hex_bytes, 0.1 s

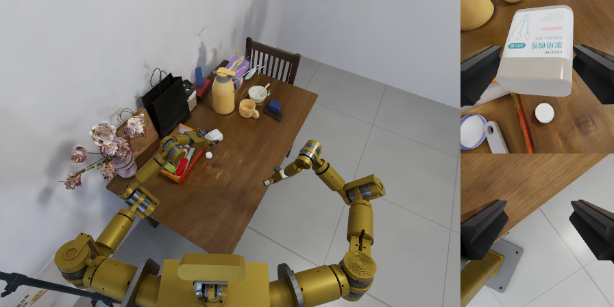R 224 1199 613, -17 95 26, 92 6 39, 64. L -89 1166 879, 48 66 58, 68 13 -72, 70. Camera 1334, 1 83 55, 100 -1 0

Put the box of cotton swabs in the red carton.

8008008008008008004B37EE7CB7F88218007E3668
